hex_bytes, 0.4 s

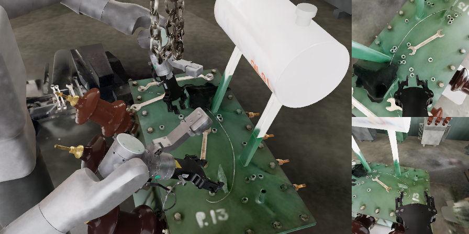R 81 653 544, 73 58 35, 44 -1 -90, 70. L 13 770 933, 34 91 -25, -60 1 -80, 26. Camera 812, 0 66 75, 100 0 0

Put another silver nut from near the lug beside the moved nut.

8008008008008008000007B87FD911800800800AE0
